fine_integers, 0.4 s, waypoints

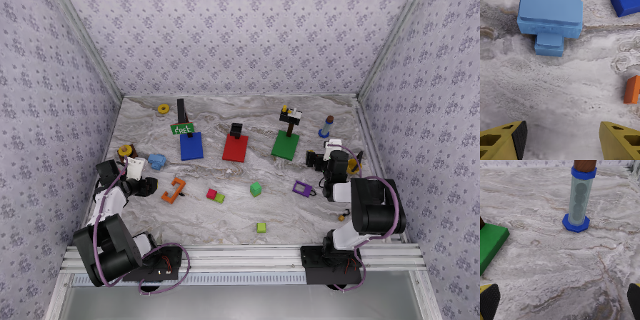R 379 -331 70, 89 -9 -45, -8 -100 4, 93. L 264 354 59, 58 -19 -79, -19 -98 10, 53. Camera -169 -1 957, 50 0 -86, 0 -100 -1
37904,-33139,7018,26088,-813,16111,9300,26384,35376,5901,28261,-2289,9446,5299

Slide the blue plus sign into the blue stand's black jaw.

37922,-33141,7056,26075,-818,16129,9300,27683,35908,3819,26802,-2538,13027,5331
